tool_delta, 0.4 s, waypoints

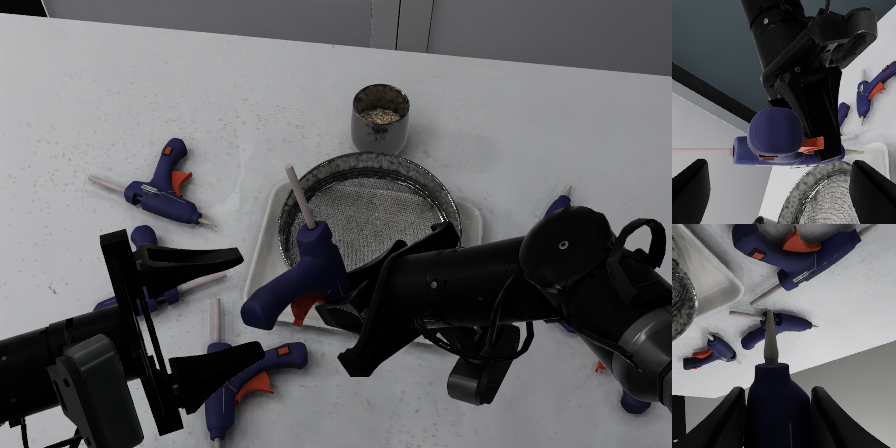R 5 543 296, -70 66 27, -51 -19 -84, 30. L -77 492 261, 93 6 36, 16 83 -53, 76. Camera 718, 0 82 57, 100 0 0

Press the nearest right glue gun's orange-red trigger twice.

R500500500500500500470 L501499526502500500500
